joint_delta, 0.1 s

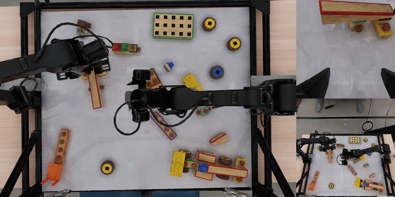R joints 0 114 77 -11 7 -4, 21 57 80, 12 65 -75, 99 -3 13, 61. L joints 24 94 63 -61 0 -76, 109 207 70, -1 1 -100, -18 98 1, 45. Camera 0 -11 858, 0 0 -100, -1 -100 0

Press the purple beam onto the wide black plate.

R558519600268478422501 L498482557428497498500
